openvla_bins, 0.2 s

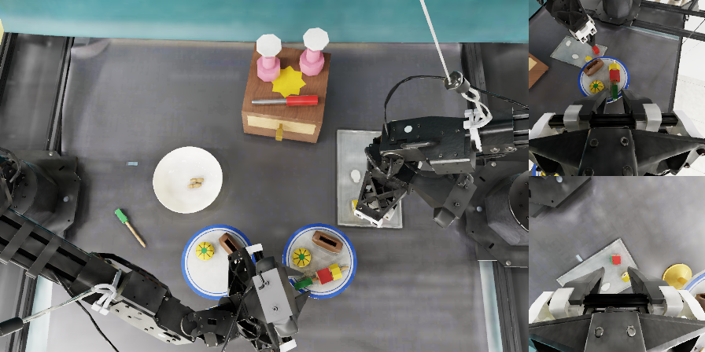R 221 41 738, 22 42 88, -56 79 -24, 42. L 59 173 647, 74 -7 66, 33 90 -27, 23. Camera 787, -1 -29 -96

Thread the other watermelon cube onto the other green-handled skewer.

128 128 128 128 128 128 179 121 125 116 129 127 129 99
